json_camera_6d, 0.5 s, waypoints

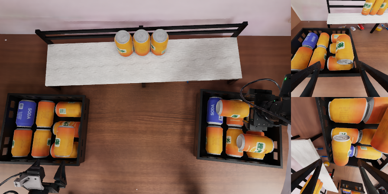R 361 42 675, -10 2 99, -9 100 -3, 86. L -335 233 672, 6 -74 67, 100 3 -6, 88. Camera 849, -1 -19 -98
{"right": {"position": [0.361, 0.042, 0.675], "rotation": [0.991, 0.093, 0.097, -0.090, 0.996, -0.027], "gripper": 0.086}, "left": {"position": [-0.335, 0.233, 0.672], "rotation": [-0.020, -0.671, -0.741, 0.998, 0.033, -0.057], "gripper": 0.088}}

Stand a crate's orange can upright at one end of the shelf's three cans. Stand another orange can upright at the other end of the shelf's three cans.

{"right": {"position": [0.352, 0.046, 0.673], "rotation": [0.990, 0.075, 0.117, -0.074, 0.997, -0.014], "gripper": 0.086}, "left": {"position": [-0.324, 0.234, 0.682], "rotation": [-0.051, -0.668, -0.742, 0.994, 0.037, -0.102], "gripper": 0.086}}
